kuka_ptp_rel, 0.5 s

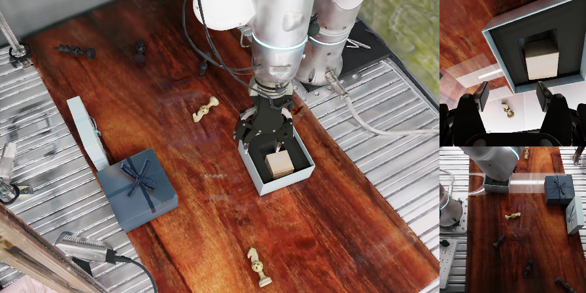R joints -6 -15 6 135 -150 115 -93, 319 209 124, 14 23 -96, -91 41 -3, 67. Camera 637 550 1007, -23 -39 -89, -88 47 2

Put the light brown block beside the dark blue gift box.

PTP_REL {A1 1.13, A2 -9.00, A3 4.89, A4 1.36, A5 0.31, A6 -5.67, A7 -6.19}
GRIP(66.6)
